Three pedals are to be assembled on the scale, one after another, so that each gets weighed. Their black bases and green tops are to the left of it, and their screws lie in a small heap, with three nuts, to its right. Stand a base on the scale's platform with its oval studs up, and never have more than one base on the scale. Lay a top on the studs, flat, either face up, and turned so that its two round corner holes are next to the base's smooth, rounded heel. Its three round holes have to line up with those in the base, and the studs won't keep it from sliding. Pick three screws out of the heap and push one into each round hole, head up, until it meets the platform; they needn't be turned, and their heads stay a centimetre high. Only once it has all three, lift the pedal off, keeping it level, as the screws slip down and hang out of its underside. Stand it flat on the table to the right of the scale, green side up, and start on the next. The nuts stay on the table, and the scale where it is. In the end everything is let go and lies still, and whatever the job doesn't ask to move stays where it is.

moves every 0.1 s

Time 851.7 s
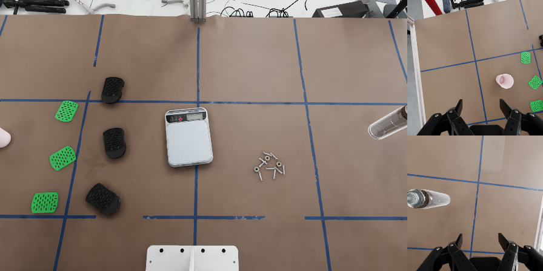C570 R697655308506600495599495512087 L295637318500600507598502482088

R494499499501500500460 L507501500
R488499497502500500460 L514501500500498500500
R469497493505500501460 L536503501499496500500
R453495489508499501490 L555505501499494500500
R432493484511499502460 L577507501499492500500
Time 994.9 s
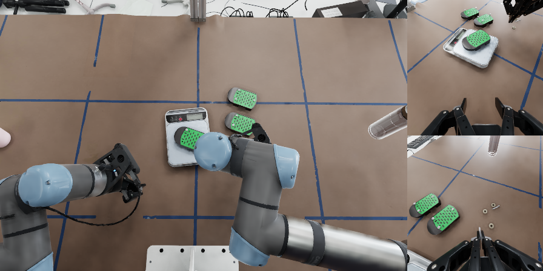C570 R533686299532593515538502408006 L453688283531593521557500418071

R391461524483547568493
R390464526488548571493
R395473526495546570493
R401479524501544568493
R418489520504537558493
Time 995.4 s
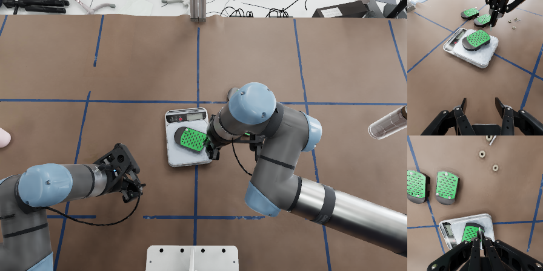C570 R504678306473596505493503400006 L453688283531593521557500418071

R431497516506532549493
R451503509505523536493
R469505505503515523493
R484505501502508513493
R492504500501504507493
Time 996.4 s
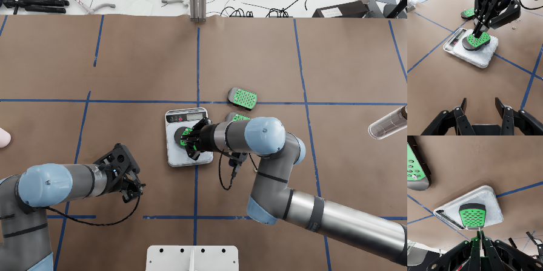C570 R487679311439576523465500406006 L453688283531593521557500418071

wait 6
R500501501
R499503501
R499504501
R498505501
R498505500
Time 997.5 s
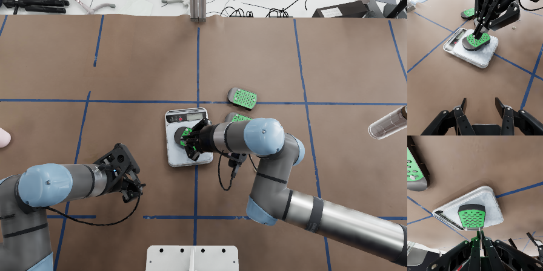C570 R486679311439576523465500406006 L453688283531593521557500418071

R498504500
R498503500
R499502500
hold
R499502500
R499503500
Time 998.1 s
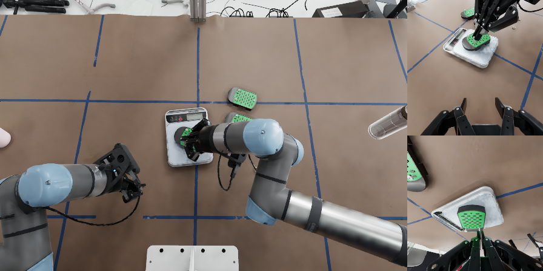C570 R486680311439576523465500406006 L453688283531593521557500418071

R499504500
R499505500
R499505500
R499504500
R499503500
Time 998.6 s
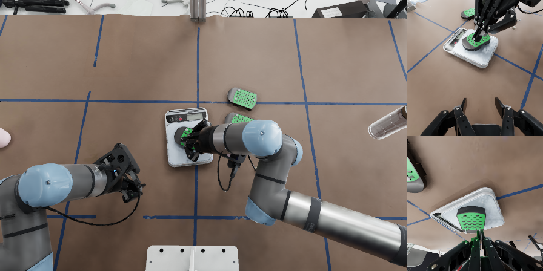C570 R486682311439576523465500406006 L453688283531593521557500418071

hold
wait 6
R500501500
R500502500
R500503500
R500503500
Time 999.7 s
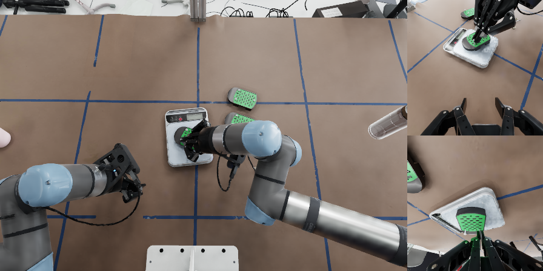C570 R486682311439576523465500406006 L453688283531593521557500418071

R500502500
R501501500500500500514
R501500500500500500508
R503495499499499499508
R505491499499499499508
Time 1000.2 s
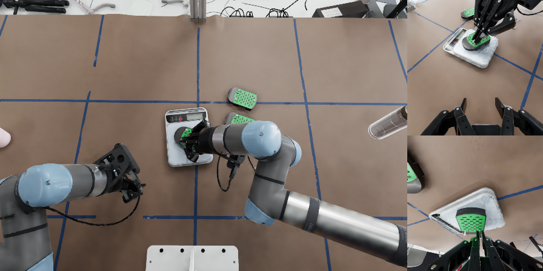C570 R486683310439576523465500406013 L453688283531593521557500418071

R516485495497493491500
R527480493495487484495
R545482486494473472500
R560484481494462463500
R574489477498448458500
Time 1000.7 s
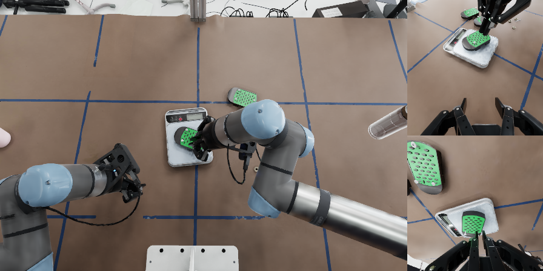C570 R495679307453588509484502401013 L453688283531593521557500418071

R582492474501438456500
R587495473507430459500
R590498473511424462500
R592501473517420465500
R593505473521417467500
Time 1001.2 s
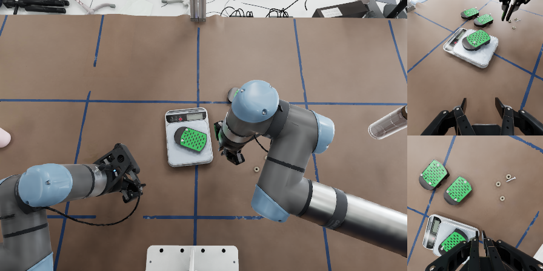C570 R516678301488599498545503411012 L453688283531593521557500418071

R594509473527416471500
R592510475531416476500
R589512476535417483500
R586512476537418489500
R581513477538421497500
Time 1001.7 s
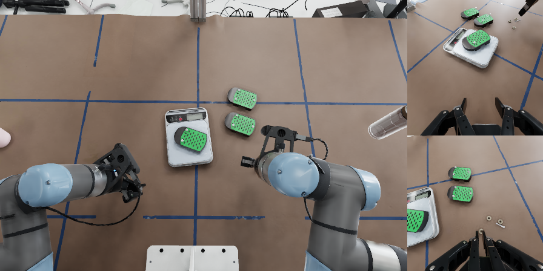C570 R544683293503596528598502480012 L453688283531593521557500418071

R563508482530439500500
R560509482528442504500
R547505486521457504500
R549510485521455508500
R552513484521453511500
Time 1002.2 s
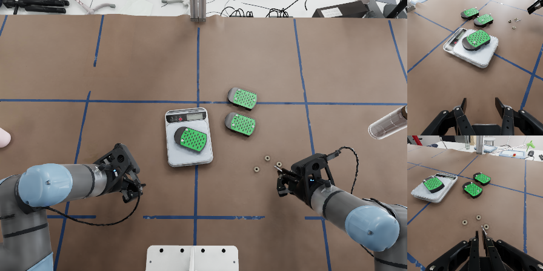C570 R563687287473583550589501546012 L453688283531593521557500418071

R546512485518458511500
R541511487515464511500
R530507490511475508500
R520503494507484505500
R512501497504492503500
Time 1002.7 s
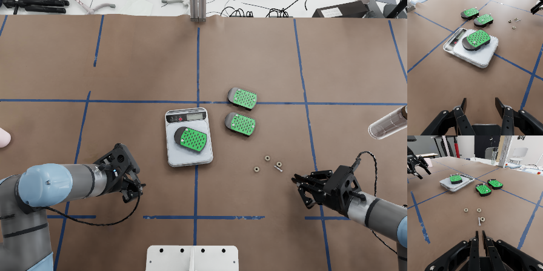C570 R573690283449572547568501573012 L453688283531593521557500418071

R507500499502496501500
R504500500
R503500501
R502500501
hold
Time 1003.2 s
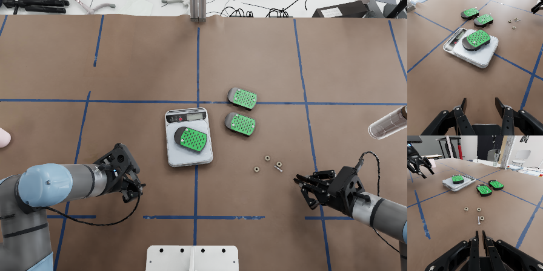C570 R574690283447571547566500575012 L453688283531593521557500418071

hold
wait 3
R496501503
R492502506
R483505513
R475509520
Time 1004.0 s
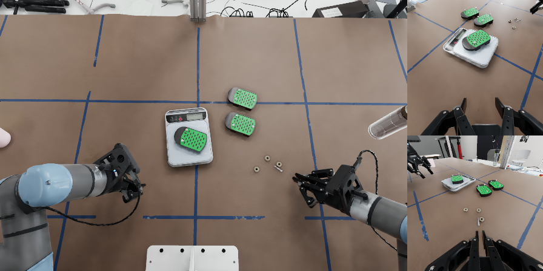C570 R574690284447571547566500575012 L453688283531593521557500418071

R472513523
R471516525
R478517519
R484516514
R490513508
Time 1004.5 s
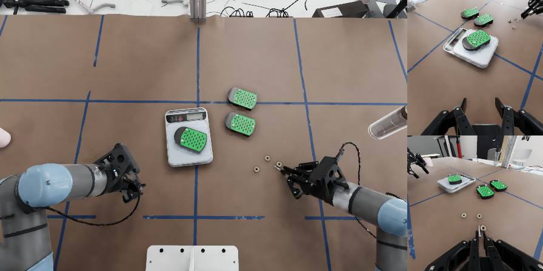C570 R566695290447571547566500575012 L453688283531593521557500418071

R494510505
R497506502
R498503501
R498501500
R499500500
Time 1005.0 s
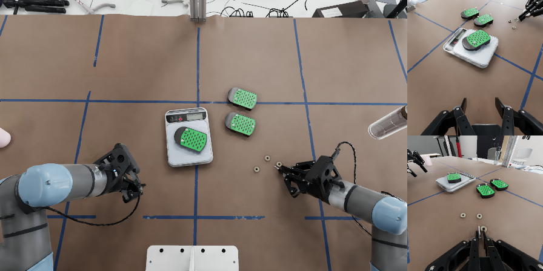C570 R565697291447571547566500575012 L453688283531593521557500418071

R499500500
hold
R499500500500500500487
R499500500500500500487
R499500500500500500487
R500499500
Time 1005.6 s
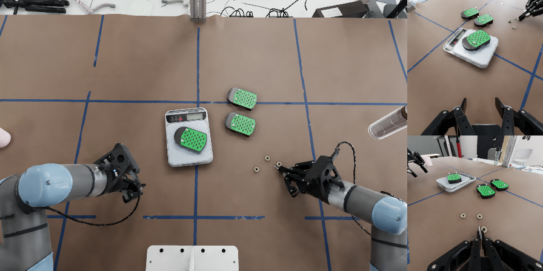C570 R565697292447571547566500575006 L453688283531593521557500418071

R499495500499501499493
R498490500499503499493
R491484503495514495493
R486480505492523492493
R474478508485540489493
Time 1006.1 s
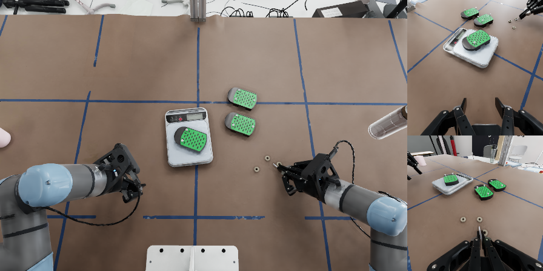C570 R563695292452573548571500571006 L453688283531593521557500418071

R465478511479552486493
R457478513473563487493
R453477513468571489493
R450476515464577493493
R446475515462583497493
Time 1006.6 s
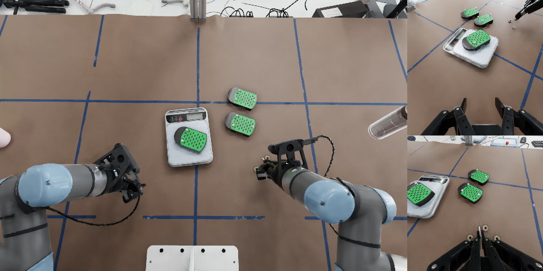C570 R550690296490590542598502518006 L453688283531593521557500418071

R443474515460587503493
R441473514461588508493
R441474514465585514493
R440475515469582519493
R440477516474580524493
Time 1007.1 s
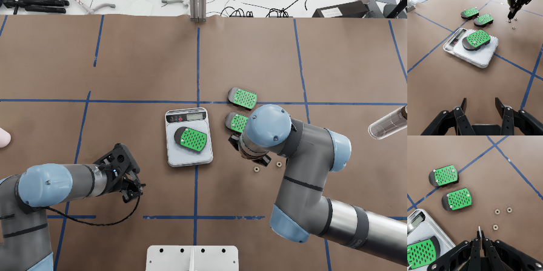C570 R533683300501600505575503434006 L453688283531593521557500418071

R439479517478579528493
R438481518482577534493
R438482519486575538493
R441485519492567543493
R445487518497562546493
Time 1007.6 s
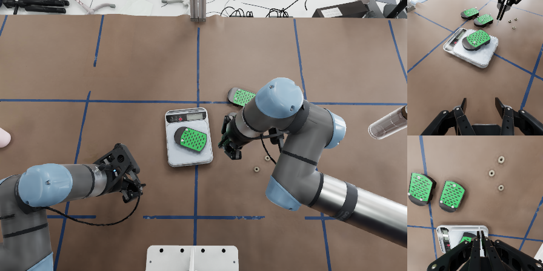C570 R514678306467594501506503400006 L453688283531593521557500418071

R454492515501549543493
R462497510503538538493
R476501506502525527493
R486504503502515518493
R493504501501508510493
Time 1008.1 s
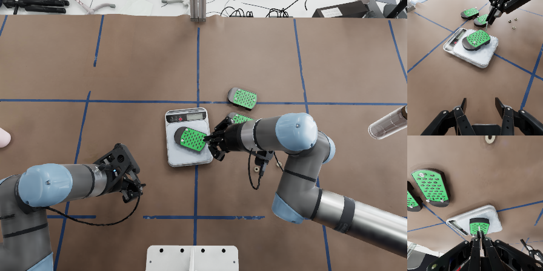C570 R503677310440577521467501405006 L453688283531593521557500418071

R497504500500504505493
R499503499
R500502499
R500502499
hold
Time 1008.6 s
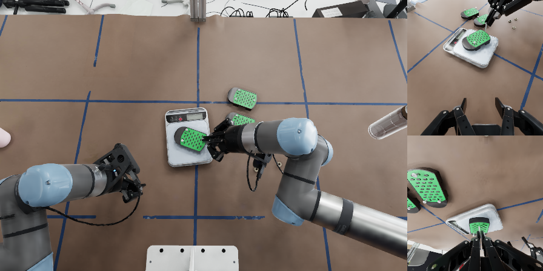C570 R503678310439576523465500406006 L453688283531593521557500418071

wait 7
R500501500
R500502500
R500503500
R500504500
R499504500
R499503500
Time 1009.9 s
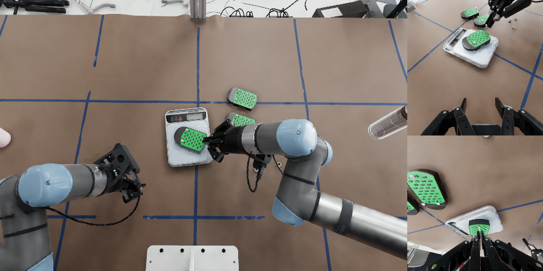C570 R503679310439576523465500406006 L453688283531593521557500418071

R499502500
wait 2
R499501500
R499502500
R499504500
R500505500
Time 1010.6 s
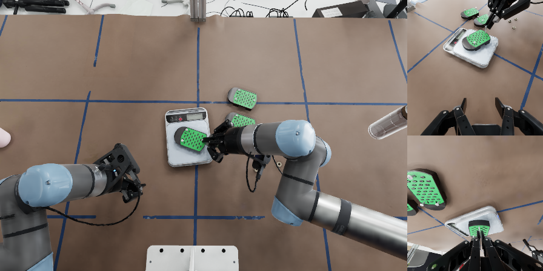C570 R503680310439576523465500406006 L453688283531593521557500418071

R500504500
R500504500
R500502500
hold
hold
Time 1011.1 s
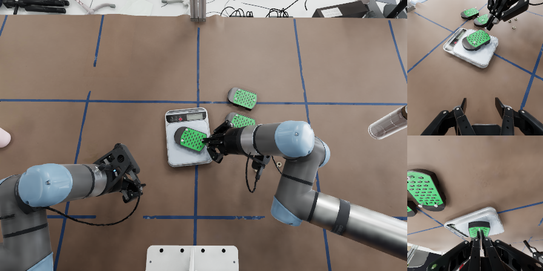C570 R503681310439576523465500406006 L453688283531593521557500418071

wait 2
R500501500
R500502500
R500504500
R500505500
R500504500
R500504500
R500503500500500500514
